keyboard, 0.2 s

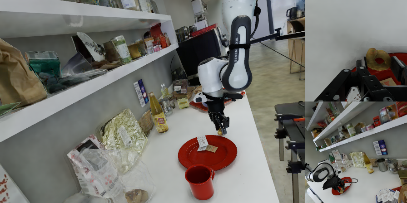R 196 466 733, 0 100 2, 25 2 -97, 41. Camera 525, -10 29 95, 95 31 0

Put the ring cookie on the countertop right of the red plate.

> d7 w12 e1
